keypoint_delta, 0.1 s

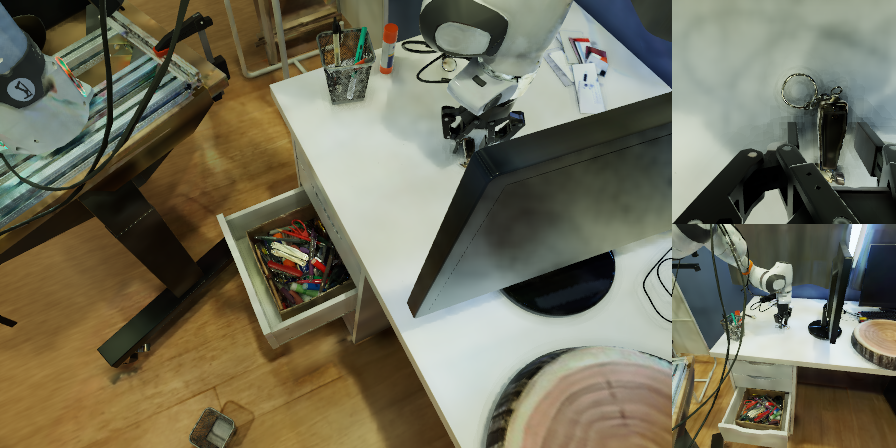R 246 646 496, 0 100 1, 100 0 -10, 46. Camera 662, 0 89 46, 100 0 0

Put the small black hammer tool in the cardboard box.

R502503500506501499497500500
